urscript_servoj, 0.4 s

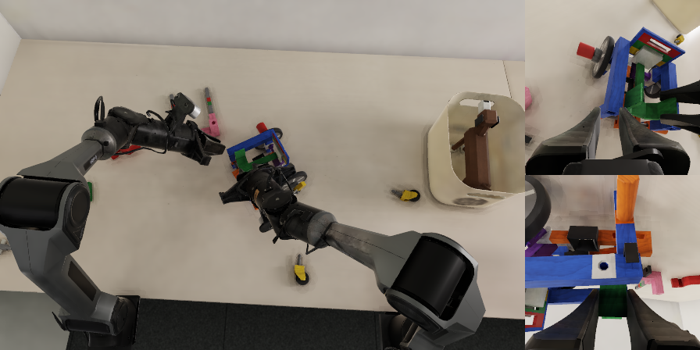R joints 56 106 -59 -74 19 -85, 310 44 106, 62 34 -71, -47 88 1, 24. L joints -6 109 -61 -66 53 85, 365 120 115, 19 -72 -67, -72 -56 40, 17. Camera -3 0 878, 37 2 -93, 6 -100 0
servoj([0.9843, 1.8453, -1.0382, -1.2911, 0.3347, -1.4860]) # right
rq_move(191) # right
servoj([-0.1014, 1.8980, -1.0678, -1.1439, 0.9261, 1.4889]) # left
rq_move(209) # left

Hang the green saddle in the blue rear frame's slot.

servoj([0.9951, 1.8568, -1.0390, -1.3047, 0.3527, -1.4882]) # right
rq_move(255) # right
